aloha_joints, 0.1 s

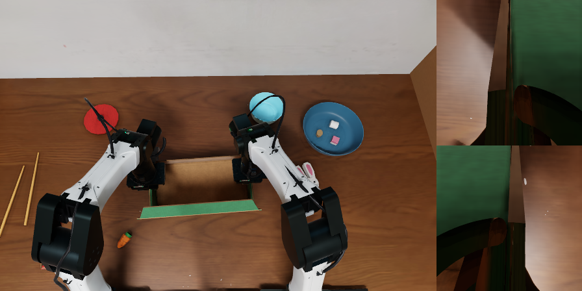R joints 20 115 87 -68 1 16, 331 -139 68, -11 -5 -99, 5 -100 4, 9. L joints -16 113 81 -66 5 -18, 320 151 57, -14 -3 -99, 4 -100 3, 9. Camera 78 -32 896, 41 -2 -91, -2 -100 1
[-0.284, 1.977, 1.422, -1.147, 0.085, -0.319, 0.10, 0.345, 2.006, 1.518, -1.192, 0.011, 0.287, 0.10]

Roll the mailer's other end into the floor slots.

[-0.271, 2.079, 1.523, -1.239, 0.090, -0.286, 0.00, 0.334, 2.110, 1.602, -1.269, -0.062, 0.282, 0.00]
